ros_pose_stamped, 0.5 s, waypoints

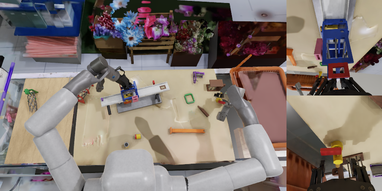R 479 -523 58, 36 -12 -92, 34 94 1, 55. L 510 19 194, 5 -50 -87, 97 23 -7, 8. Camera 41 -40 1125, 40 -1 -92, -3 -100 -1
right_pose: {position: {x: 0.4789, y: -0.5232, z: 0.0575}, orientation: {x: 0.168, y: 0.966, z: -0.028, w: 0.192}}
right_gripper: {position: 0.0553}
left_pose: {position: {x: 0.5101, y: 0.0185, z: 0.1943}, orientation: {x: 0.592, y: 0.764, z: -0.186, w: 0.179}}
left_gripper: {position: 0.0080}

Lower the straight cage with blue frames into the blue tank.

right_pose: {position: {x: 0.4788, y: -0.5234, z: 0.0575}, orientation: {x: 0.169, y: 0.966, z: -0.028, w: 0.192}}
right_gripper: {position: 0.0550}
left_pose: {position: {x: 0.5054, y: 0.0169, z: 0.1905}, orientation: {x: 0.599, y: 0.758, z: -0.169, w: 0.194}}
left_gripper: {position: 0.0000}
